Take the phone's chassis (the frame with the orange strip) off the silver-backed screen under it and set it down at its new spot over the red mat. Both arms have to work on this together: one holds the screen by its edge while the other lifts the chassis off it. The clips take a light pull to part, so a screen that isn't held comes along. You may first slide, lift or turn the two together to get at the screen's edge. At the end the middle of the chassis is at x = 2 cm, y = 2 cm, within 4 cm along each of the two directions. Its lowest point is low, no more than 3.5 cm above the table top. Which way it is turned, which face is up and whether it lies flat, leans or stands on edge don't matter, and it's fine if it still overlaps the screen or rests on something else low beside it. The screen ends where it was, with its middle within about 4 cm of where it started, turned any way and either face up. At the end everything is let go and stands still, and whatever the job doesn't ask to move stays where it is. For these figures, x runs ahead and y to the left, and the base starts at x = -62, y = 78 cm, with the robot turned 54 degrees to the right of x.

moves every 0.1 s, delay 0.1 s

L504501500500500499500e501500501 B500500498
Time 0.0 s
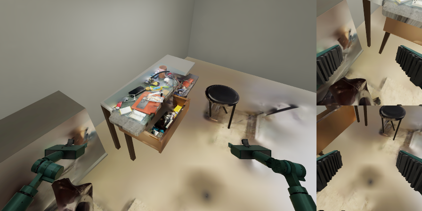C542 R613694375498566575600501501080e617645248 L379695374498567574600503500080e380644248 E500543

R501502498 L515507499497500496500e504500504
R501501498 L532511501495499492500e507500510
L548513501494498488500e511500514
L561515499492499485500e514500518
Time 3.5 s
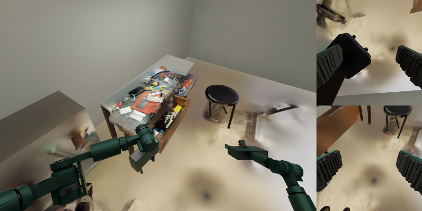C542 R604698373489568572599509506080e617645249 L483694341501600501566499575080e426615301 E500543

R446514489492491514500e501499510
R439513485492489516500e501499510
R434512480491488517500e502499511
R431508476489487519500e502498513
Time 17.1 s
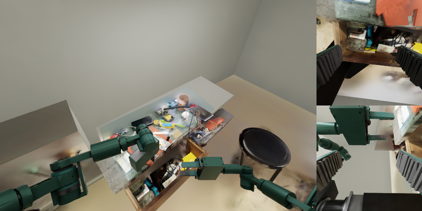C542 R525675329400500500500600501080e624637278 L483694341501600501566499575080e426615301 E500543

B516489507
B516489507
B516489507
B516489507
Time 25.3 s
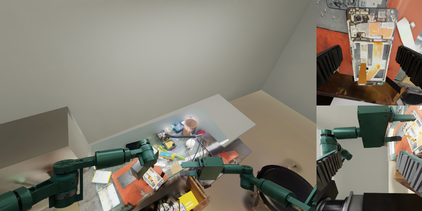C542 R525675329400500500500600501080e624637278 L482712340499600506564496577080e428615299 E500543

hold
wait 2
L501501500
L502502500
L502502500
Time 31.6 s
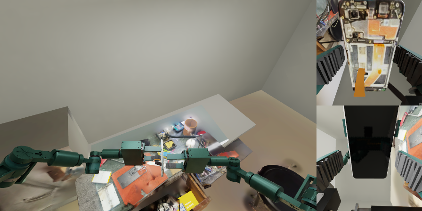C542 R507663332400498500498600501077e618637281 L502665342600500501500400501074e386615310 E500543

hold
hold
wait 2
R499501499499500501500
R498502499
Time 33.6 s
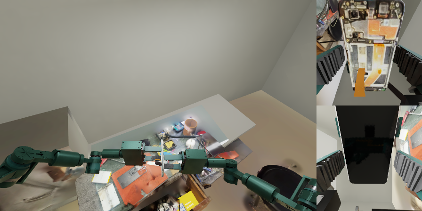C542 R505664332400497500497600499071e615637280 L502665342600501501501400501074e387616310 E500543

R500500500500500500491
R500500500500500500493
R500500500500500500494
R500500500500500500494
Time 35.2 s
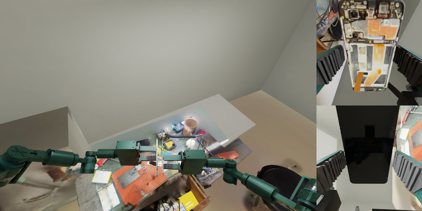C542 R504664331400497500497600499069e614637280 L495665342600500501500400501074e381614310 E500543

L486500500
L485501500
L486501500
L486500500
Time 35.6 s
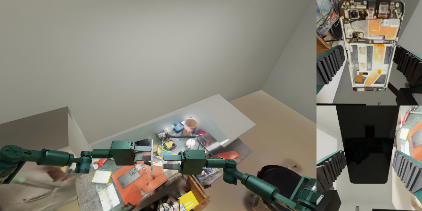C542 R504664331400497500497600499069e614637280 L489665342600500501500400501074e377614310 E500543

L486500500
L486500500
L491500500
R500503500502499496490 L494501500500498504490
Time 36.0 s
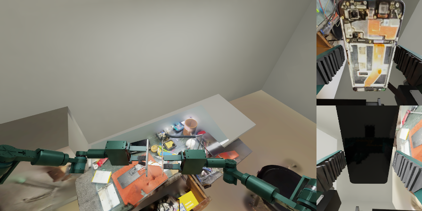C542 R504664331400497500497600499069e615637281 L484665342600500501500400501074e371612310 E500543

R501505501503497493490 L494501500498497508490
R502508502506495489490 L491502501497497513490
R501511503508494486490 L489504500496496516490
R502512504508494486490 L488505499496495517490
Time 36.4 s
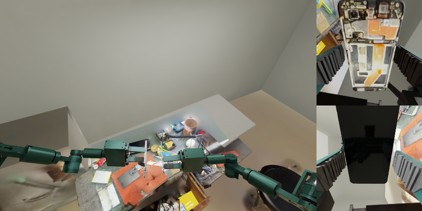C542 R505668332401512494512599507069e618634286 L481667341598518505518402507074e362605311 E500543

R502511504508494486490 L488505498496496517490
R502511504508494486490 L489508498496496518490
R502511504508494485490 L490508497496495517490
R502511504508495486490 L490509496496496516490
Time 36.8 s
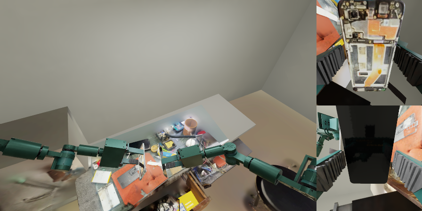C542 R505673333407534488531593519069e621629294 L476670339590543509542410515074e354598312 E500543

R502510505508495487490 L490510495496496516490
R501507503505496491490 L494506497498497510490
R501505503505496492490 L495506496497498509490
R502508502506496490490 L493511495496497513490
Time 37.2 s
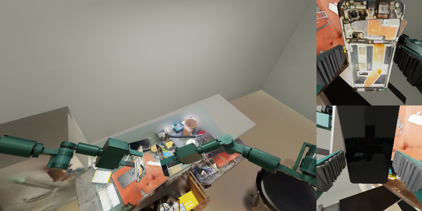C542 R506677334414549486544585529069e622623302 L472674337580560510557421523074e353595313 E500543

R501506503505496491490 L495508497498498511490
R501507503505496491490 L496508495498498510490
R501507503506496490490 L494510494497497512490
R501506503506496491490 L495510494497497510490
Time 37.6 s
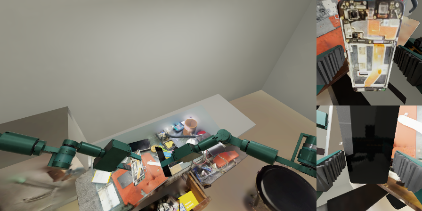C542 R507681335423562486554575538069e620618307 L470678335567573510568433529074e356593315 E500543

R501506503505496491490 L496510495497498510490
R501508503505496490490 L495511495497498512490e518493511
R500507503506496491490 L496510495497498511490
R500506503505496491490 L496511494497498511490
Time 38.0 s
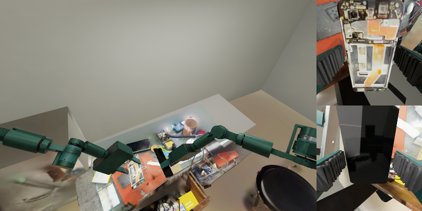C542 R507684337433573488561564547069e616613312 L468682333555583509576446535074e362592319 E500543

R501507502505496490490 L495512494497497511490
R501506503506496491490 L496511495498497511490
R501506503506495491490 L496512495498498511490
R501507503505496490490 L497512495497498511490
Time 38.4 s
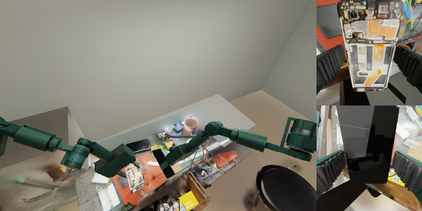C542 R508688338445583490566551556069e611609316 L465688330540591507583461540074e371590323 E500543

R500506503505496491490 L497512495497498511490
R500503502503497495490 L498507496498499507490
R500504502503498494490 L498507496498498507490
R501507502504497492490 L497511496498498510490
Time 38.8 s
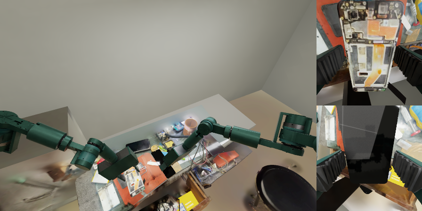C542 R509690339455589493569540560069e605606319 L464692329527596505585474545074e381589325 E500543

R501506502505496491490 L498513495497498511490
R500503501504497494490 L498508497498499507490
R500503502504497494490 L498508497498499506490
R501506503504497492490 L497512496497498509490
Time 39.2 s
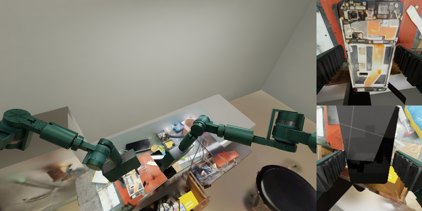C542 R509693339465594497570528566069e599604320 L462696327515599501586486548074e391589326 E500543

R500506502505496491490 L498513495497498511490
R500503501503497494490 L499508496498499507490
R500502501503497494490 L499508496499499504490
R500503501504497493490 L498511497499499504490
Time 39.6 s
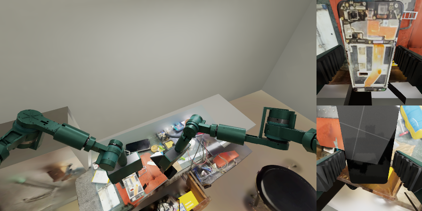C542 R510695340476597501569517570069e591601320 L462700326504600499586497551074e399590326 E500543

R500502501505497492490 L498513496499500504490
R500501501504497494490 L498510497499500503490
R499500501502497495490 L499509498
R500500500502498495490 L499509498
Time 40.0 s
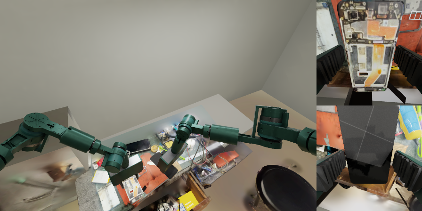C542 R510695341485599505567507574069e585599320 L461705325500600497585502552074e403592324 E500543

R499499500503499496490 L499509498
R500500500502498497490 L499508499
R500500500502498497490 L499507499
R500500500502499497490 L499507499
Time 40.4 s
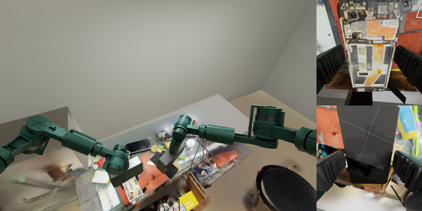C542 R510696340490599508566501575069e582598319 L461708324500600497585502552074e403594323 E500543

R500499500501499497490 L499506499
L499504499
L500504499
L500504500
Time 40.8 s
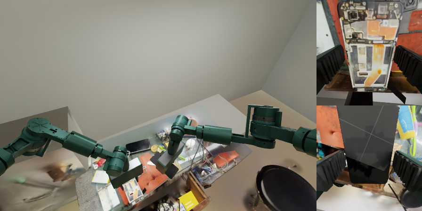C542 R510695340492599508565499576069e580598319 L461710324500600497585502552074e404596323 E500543

L500504500
L500504499
L499504499
L499504500
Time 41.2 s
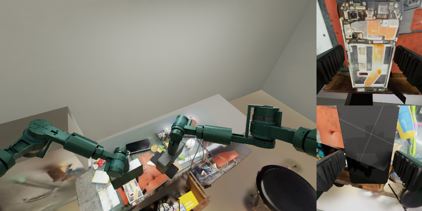C542 R510695340492599509565499576069e580598319 L461712324500600497585502552074e404597322 E500543

L499504500
L500504499
L500504500
L500504500
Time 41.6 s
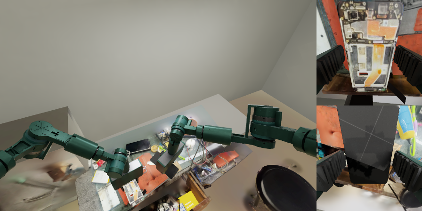C542 R510695340492599509565499576069e580598319 L461714324500600497585502552074e405598321 E500543

L499503499
L499503499
L500503500
hold
